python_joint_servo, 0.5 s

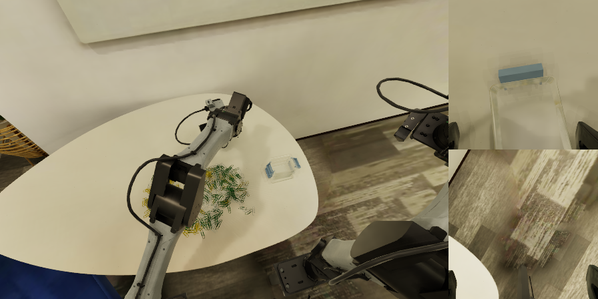R joints -57 78 98 -85 0 0, 150 -467 293, 23 -36 -90, -84 -54 0, 97. L joints -39 145 127 -44 -30 -40, 511 -77 47, 62 13 -77, 16 -99 -4, 86. Camera 12 27 701, 52 -14 -84, -27 -96 0
right.servo_j([-1.003, 1.368, 1.716, -1.476, 0.003, 0.000])
right.gripper.move(0.097)
left.servo_j([-0.679, 2.535, 2.211, -0.767, -0.522, -0.700])
left.gripper.move(0.086)

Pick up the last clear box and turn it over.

right.gripper.move(0.098)
left.servo_j([-0.666, 2.571, 2.240, -0.748, -0.487, -0.686])
left.gripper.move(0.085)
